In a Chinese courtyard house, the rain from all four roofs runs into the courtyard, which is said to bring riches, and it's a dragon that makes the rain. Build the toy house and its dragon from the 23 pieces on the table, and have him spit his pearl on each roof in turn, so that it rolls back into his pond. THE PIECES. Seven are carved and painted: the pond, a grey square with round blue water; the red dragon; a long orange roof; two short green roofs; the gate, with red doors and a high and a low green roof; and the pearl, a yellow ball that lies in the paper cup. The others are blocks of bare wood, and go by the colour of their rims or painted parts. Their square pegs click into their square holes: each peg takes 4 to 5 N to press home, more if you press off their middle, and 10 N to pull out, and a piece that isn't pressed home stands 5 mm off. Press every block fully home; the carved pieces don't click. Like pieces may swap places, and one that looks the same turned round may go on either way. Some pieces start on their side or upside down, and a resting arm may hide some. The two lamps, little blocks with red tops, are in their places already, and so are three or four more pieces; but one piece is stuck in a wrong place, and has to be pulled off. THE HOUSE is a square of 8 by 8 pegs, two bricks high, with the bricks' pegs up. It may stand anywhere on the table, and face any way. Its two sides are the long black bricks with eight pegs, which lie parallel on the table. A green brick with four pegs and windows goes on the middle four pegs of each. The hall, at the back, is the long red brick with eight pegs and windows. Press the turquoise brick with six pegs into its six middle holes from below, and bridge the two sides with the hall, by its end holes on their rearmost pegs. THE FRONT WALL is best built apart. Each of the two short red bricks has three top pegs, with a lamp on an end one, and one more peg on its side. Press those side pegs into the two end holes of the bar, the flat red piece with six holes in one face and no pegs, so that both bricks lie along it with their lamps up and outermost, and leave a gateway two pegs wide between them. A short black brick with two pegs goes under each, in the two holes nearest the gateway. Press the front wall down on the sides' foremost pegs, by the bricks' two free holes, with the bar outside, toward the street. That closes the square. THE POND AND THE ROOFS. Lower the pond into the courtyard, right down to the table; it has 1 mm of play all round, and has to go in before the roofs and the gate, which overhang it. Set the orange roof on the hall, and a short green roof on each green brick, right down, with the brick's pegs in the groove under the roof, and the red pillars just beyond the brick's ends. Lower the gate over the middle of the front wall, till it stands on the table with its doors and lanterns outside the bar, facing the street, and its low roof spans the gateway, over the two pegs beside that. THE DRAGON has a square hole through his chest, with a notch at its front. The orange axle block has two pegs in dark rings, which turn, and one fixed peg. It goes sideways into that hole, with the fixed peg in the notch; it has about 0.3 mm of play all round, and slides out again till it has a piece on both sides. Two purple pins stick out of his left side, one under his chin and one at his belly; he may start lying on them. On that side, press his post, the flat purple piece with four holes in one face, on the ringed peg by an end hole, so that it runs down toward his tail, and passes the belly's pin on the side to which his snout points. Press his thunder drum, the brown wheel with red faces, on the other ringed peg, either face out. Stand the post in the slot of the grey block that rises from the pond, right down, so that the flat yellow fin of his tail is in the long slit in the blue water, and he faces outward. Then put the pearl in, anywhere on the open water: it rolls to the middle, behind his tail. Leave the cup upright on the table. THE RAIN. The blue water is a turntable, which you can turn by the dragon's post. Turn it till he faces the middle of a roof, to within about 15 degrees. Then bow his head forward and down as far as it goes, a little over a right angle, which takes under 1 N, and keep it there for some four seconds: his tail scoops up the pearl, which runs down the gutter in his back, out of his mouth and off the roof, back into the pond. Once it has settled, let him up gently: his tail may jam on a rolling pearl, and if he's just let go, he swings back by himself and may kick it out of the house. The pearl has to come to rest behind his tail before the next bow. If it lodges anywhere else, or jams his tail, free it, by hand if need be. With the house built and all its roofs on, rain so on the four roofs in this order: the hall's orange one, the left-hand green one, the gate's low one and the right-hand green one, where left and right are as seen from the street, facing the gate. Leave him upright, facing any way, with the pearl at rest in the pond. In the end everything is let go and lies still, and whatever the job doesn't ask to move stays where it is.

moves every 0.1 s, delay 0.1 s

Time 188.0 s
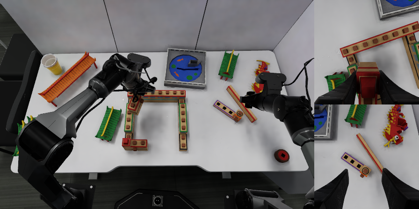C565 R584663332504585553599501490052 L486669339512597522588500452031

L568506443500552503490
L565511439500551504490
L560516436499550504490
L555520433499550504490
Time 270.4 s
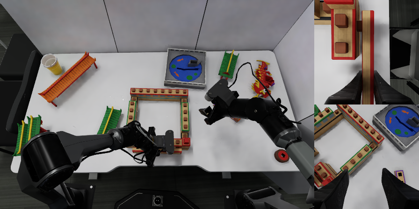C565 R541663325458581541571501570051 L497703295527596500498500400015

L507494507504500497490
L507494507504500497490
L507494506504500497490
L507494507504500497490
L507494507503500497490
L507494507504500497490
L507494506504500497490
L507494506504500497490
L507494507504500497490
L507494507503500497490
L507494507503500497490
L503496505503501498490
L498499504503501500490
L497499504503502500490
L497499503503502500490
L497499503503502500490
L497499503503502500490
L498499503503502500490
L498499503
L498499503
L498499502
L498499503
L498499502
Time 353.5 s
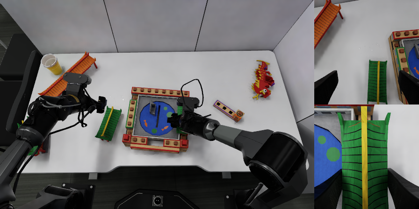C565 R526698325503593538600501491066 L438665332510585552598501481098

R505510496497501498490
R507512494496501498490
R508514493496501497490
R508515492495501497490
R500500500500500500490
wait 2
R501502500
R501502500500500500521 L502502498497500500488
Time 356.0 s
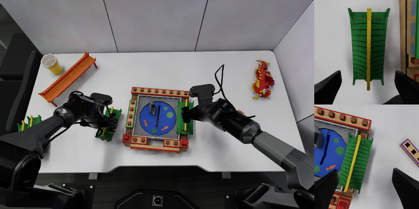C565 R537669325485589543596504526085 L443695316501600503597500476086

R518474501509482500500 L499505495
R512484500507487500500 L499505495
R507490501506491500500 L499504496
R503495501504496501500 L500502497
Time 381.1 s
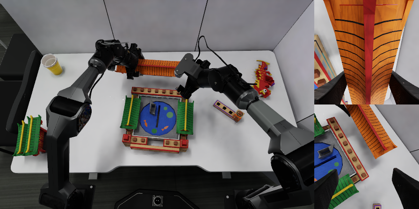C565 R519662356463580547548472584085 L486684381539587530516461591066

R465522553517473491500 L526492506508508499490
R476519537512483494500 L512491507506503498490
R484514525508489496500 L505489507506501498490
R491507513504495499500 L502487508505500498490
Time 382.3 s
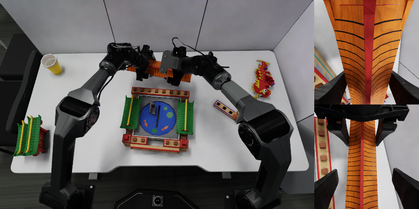C565 R509670371457576549521456587085 L493685381542585532522457587066

R499501503 L499492503
R499501503 L498493503
R499501503 L498493503
R499500502 L499492503
L499493502
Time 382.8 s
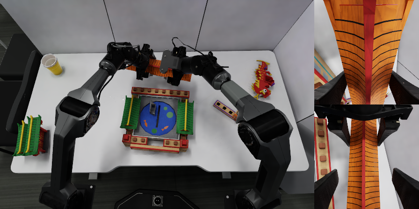C565 R509670371457576549521456587085 L493685381542585532522456587066

L499493502
L498493503
L498493503
L499492503
L499493502
L499493503
L498493503
L499493503
L499493502
L499493503
L498493503
L498493503
L499493503
L499492503
L499492503
L499492503
L499492503
L499492503
L499493502
L499495501
L499496500
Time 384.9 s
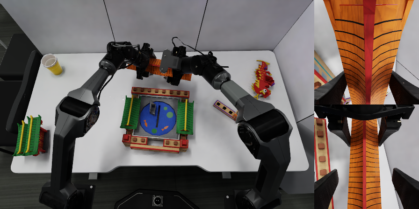C565 R509670372457576549521456587085 L493684382543584533522455587066

L499496500
L499496500
L500496500
L500496500
L500497500
L500497500
L500496500
L500497500
L500497500
L500497500
L500497500
L500497500
L500497500
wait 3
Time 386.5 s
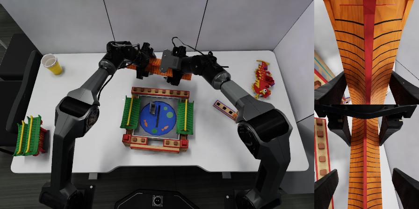C565 R509670372457576549521456587085 L493683382543584533522455587066

hold
R497506504
R495511507499501500500
R492516511
R490520512
R489520513
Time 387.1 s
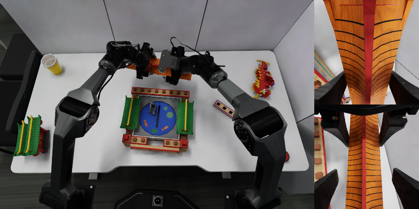C565 R507674375457576549522456587085 L493683382543584533522455587066

R488519512
R488516510
R489513508
R493507504
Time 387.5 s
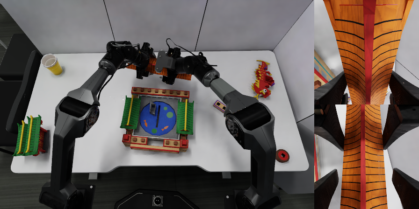C565 R504681379457576549522457587085 L493683382543584533522455587066

R496503501
R498500500
R498499500
hold
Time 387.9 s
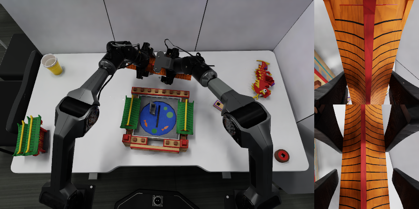C565 R503681380457576549522457587085 L493683382543584533522455587066

hold
hold
hold
hold
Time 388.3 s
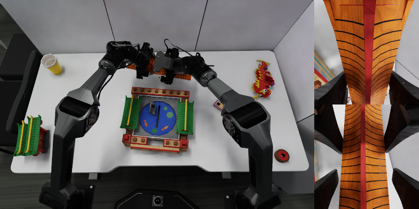C565 R503681379457576549522457587085 L493683382543584533522455587066

hold
hold
hold
hold
R500500499
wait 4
R501500499500500500460
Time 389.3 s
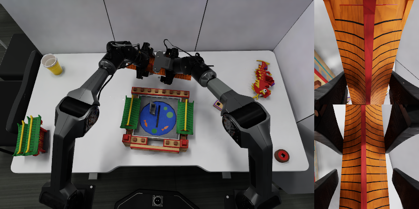C565 R503681380457576549522456587085 L493683382543584533522455587066

R501500499500500500460
R501500499500500500460
R501500499500500500460
R501500499500500500460
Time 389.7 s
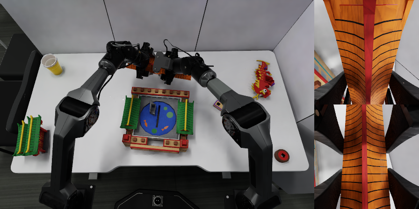C565 R503681379457576549522456587066 L493683382543584533522455586066

R501500499500500500460
hold
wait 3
L499501500500500500520
L499501500500500500520
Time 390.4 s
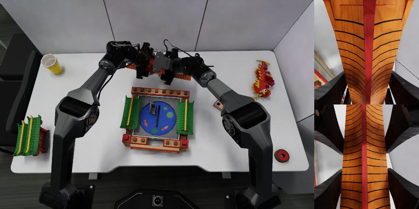C565 R503682379457576549523456587066 L493683382543584533523455586068

L500500500500500500517
R500496502 L499504500
R500495503 L499506500
R500495502 L499507500
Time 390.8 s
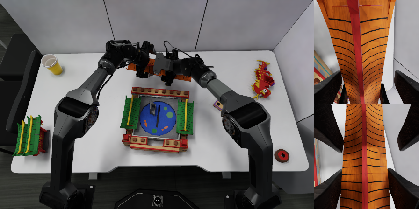C565 R503682379458576549522457587066 L494681382543583534522454586085

R499495502 L499507499
R499495502 L499507499
R500495502 L499508500
R500495502 L499507500
R500495502 L499507499
R499495502 L499507499
R499495502 L499508500
R499495502 L499507500
R500495502 L499507499
R500495502 L499507500
R499496502 L499508500
R499496502 L499508499
R499496501 L499508499
R500498501 L499508499
R500498501 L499508499
R500498501 L499508499
R499498500 L499508499
R499498500 L499508499
R500498501 L499508499
R500498501 L499507499
R500498501 L499507499
R499498500 L495499496
R499498500 L490491493
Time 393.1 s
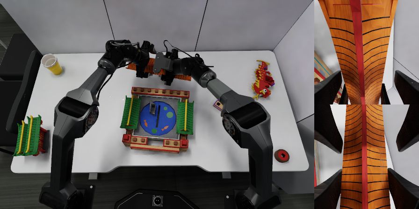C565 R503682379458576549522457587066 L494681382543584534522454586085

R500498500 L482476488500502502500
R500498501 L476463484502504504500
R500490499499499501490 L465467483509514511500
R500483497497499501490 L457478483514523517500
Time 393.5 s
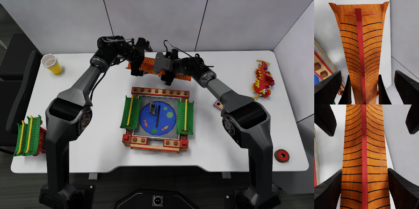C565 R503682379457576548522457587066 L487669378543583535526452583085

R502482479486496504490 L453498482519532525500
R505482462477493506490 L452511482521537529500
R504488449471490509490 L460510474522540531500
R501495444469487511490 L468504466522542531500
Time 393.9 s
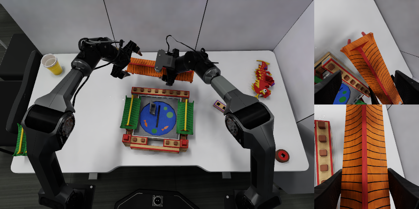C565 R504678370451582530519477595066 L472670371535586537566450555085

R498503454476489510490 L476494452522543531500
R498508465482491508490 L483487441521544531500
R499512480490495505490 L489485429520544530500
R500514489495497503490 L491486422520544529500
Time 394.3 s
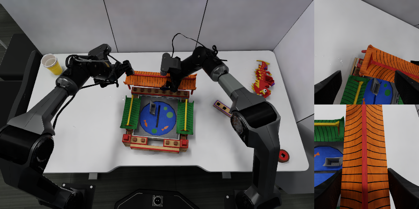C565 R503678359441581508511498599066 L464665351526587542595468506085

R500512494497499501490 L490493427518539525500
R500509496 L488500436515535522500
R500506498 L490507457511525516500
R500505499 L493510473508517512500
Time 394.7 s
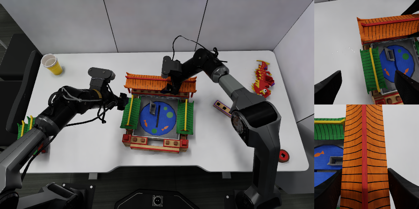C565 R504680358441580506510500600066 L459663329524585546593493465085

R499504498 L497508489505510507500
R499504498 L499505497503505504500
R499504498 L501502501502503502500
R500504499 L501502501502502501500
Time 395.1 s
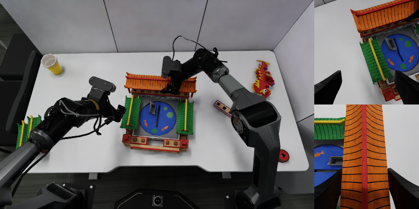C565 R504680358441580506510500600066 L458665326523585547591498459085

R500504499 L501502501502502501500
R499504498 L501502501502502501500
R499504498 L501502501
R499504499 L500502501
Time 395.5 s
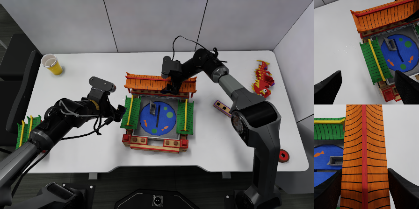C565 R504680358441580506510500600066 L458664326523585548591498459085

R500504499 L500502501
R500503499 L500502501
R499503499 L500503501
R499503499 L500502501
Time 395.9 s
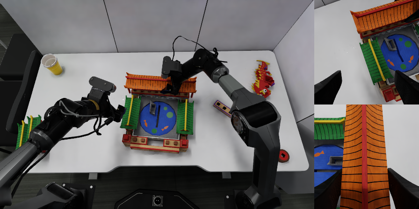C565 R504681358441580506510500600066 L458664326523585548591499458085

R499503499 L500502500
R499503499
R499503499
R500503499
R500503499
R500502499
R500502499
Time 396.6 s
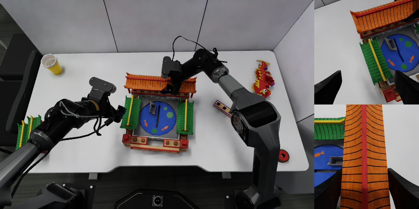C565 R503681358441580505510500600066 L458665326523584548591499458085

R500503499
R500503499
R500502499
R500502499
R500502499
R500502499
R499502499
R499501498
R498500498
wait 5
R500503499500499501490
R499505499501499502490
R499507499
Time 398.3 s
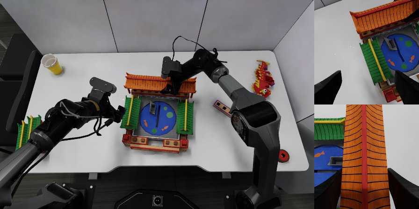C565 R503681357440580505510501600066 L458665326523584548590500457085

R500507500
R500507501
R500507501
R500509500
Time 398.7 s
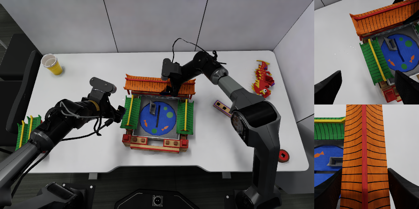C565 R503683357439579506509500600066 L458665326523584548590500457085

R500511500
R500510500
R500510500
R500510500
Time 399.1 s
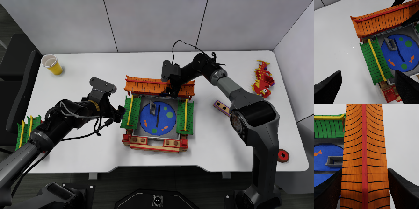C565 R503686357439579505509500600066 L458665326523584548590500457085

R500509500
R500510500
R501510500
R501509500
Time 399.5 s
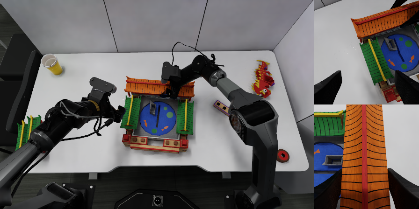C565 R503689357439579506509500600066 L458665326523584548590500457085

R501510500
R501510500
R501510500
R501510500
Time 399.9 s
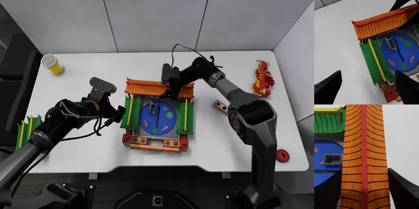C565 R503691357439579506509500600066 L458665326523584548590500457085

R501511500
R500510500
R500511500
R500511500
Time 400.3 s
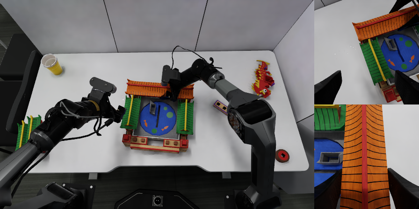C565 R503693357439579506509500600066 L458665326523584548590500457085

R500510499
R500510499
R500510499
R500509499
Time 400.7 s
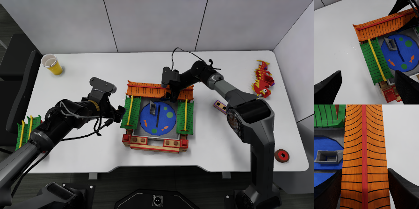C565 R503696357439579506509500600066 L458665326523584548590500457085

R501510499
R501511498
R502511497498499499490
R502512495
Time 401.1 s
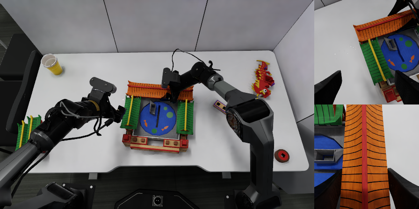C565 R503698357439579507510499599066 L458665326523584548590500457085

R503511495498499498490
R503512495498499498490
R504515493497498498490
R504517492496498497490
R505518491496498497490
R500500500500500500490
R500500500
R500502499
R501502498
R501502498499500500531
R501502498499499500531
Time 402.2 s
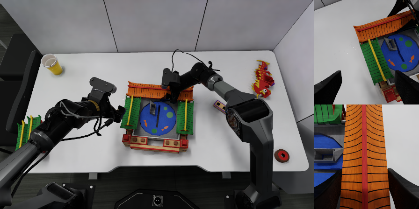C565 R503698357439579507510500599071 L458665326523584548590500457085

R501502498499499500526
R501502498499499499507
R501502499
R501503499
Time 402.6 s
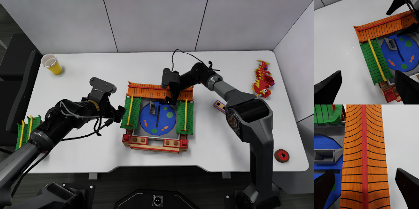C565 R503698357439579507510500599096 L458665326523584548590500457085

R501503499
R501503499
R502503499
R502503499
R502503499
R507495499
R513488498
R519479497
R523472496
R531468502497504499500
R538465508495509498500
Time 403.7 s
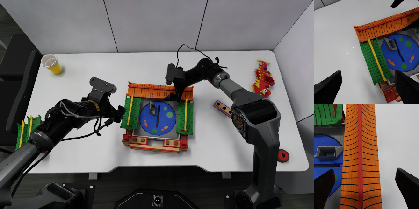C565 R509689359439578509512499599096 L458665326523584548590500457085

R556469520492518497500
R570473528490525495500
R581482530488531495500
R585489528487534494500
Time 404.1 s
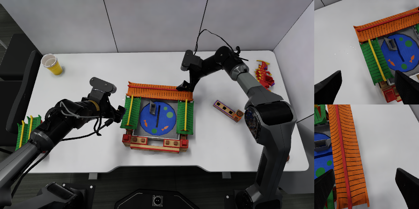C565 R529680368444581517538506592096 L458665326523584548590500457085

R586495524487535495500
R587498520488535495500
R588502516488536495500
R590506512488537496500
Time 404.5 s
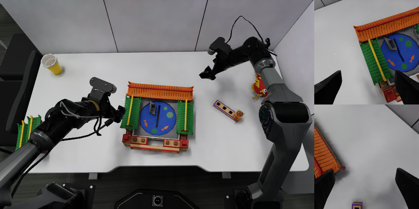C565 R558677376458586528572513568096 L458665326523584548590500457085

R590510507488538497500
R590513504488538497500
R590516499489538497500
R590518495489538498500
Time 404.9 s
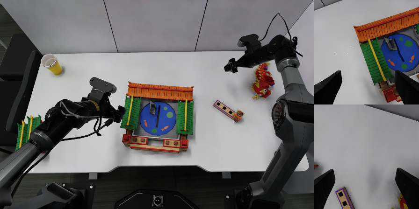C565 R588680379474591533594517529096 L458665326523584548590500457085

R588523491490538498500
R587527488491537498500
R572533488493531498500
R559536490495525498500
